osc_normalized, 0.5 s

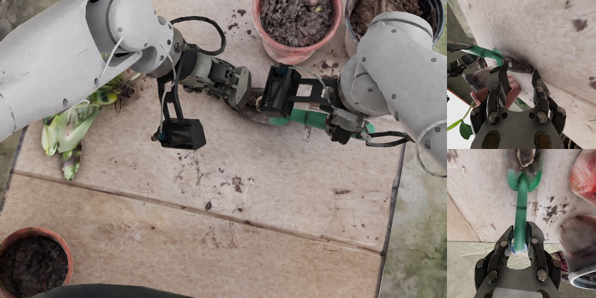R 472 -106 57, -6 11 -99, 100 -1 -6, 23. L 485 56 33, 1 -64 -77, -2 77 -64, 45. Camera 202 -6 1024, 19 5 -98, 25 -97 0

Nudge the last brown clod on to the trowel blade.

[-0.003, -0.010, 0.010, 0.025, 0.001, 0.003, 1.00, -0.001, -0.021, 0.063, 0.000, 0.007, -0.001, 0.25]
